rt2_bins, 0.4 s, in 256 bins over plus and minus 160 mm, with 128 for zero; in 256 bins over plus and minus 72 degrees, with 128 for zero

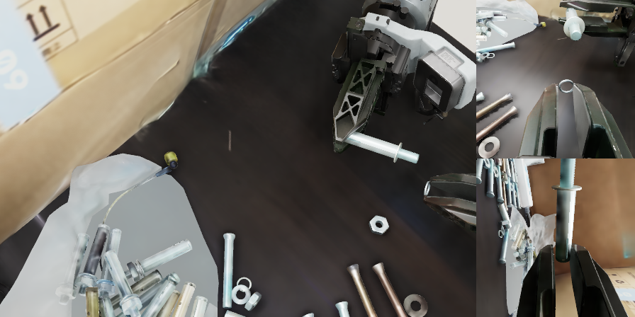R 271 -131 101, 90 44 -1, 8 -13 99, 10. L 234 -46 78, 37 -87 -33, -91 -41 7, 12. Camera 503 12 562, -29 -35 -89, -77 64 0

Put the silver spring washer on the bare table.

0 128 128 128 128 128 128 255 133 123 93 151 133 126 238
